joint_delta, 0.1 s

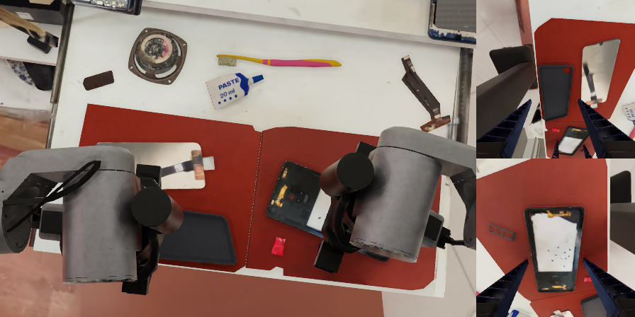R joints -44 -54 54 -124 -56 87 94, 265 -151 17, 0 0 -100, -93 37 0, 103. L joints -56 49 -60 -130 64 95 -82, 237 99 59, 0 0 -100, 99 -11 0, 88. Camera 186 -13 962, 16 0 -99, -1 -100 0

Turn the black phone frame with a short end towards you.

R499500501500500500505470 L500500500500500500500501
